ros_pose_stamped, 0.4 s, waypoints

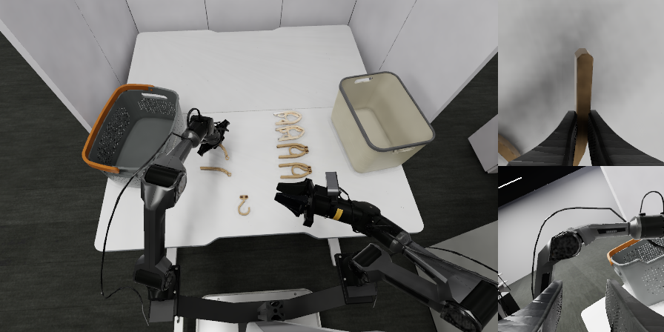R 151 -53 355, 32 94 12, 85 -23 -47, 34. L 493 130 80, 31 -14 -94, 66 -68 32, 10. Camera -117 46 993, 48 -3 -88, -6 -100 0
right_pose: {position: {x: 0.1507, y: -0.0525, z: 0.3548}, orientation: {x: -0.616, y: -0.245, z: -0.483, w: 0.572}}
right_gripper: {position: 0.0339}
left_pose: {position: {x: 0.4934, y: 0.1299, z: 0.0804}, orientation: {x: 0.911, y: 0.376, z: 0.116, w: 0.127}}
left_gripper: {position: 0.0097}

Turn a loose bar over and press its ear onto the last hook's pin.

right_pose: {position: {x: 0.1508, y: -0.0526, z: 0.3549}, orientation: {x: -0.616, y: -0.245, z: -0.483, w: 0.571}}
right_gripper: {position: 0.0331}
left_pose: {position: {x: 0.5020, y: 0.1198, z: 0.1223}, orientation: {x: 0.942, y: 0.217, z: 0.223, w: 0.129}}
left_gripper: {position: 0.0000}
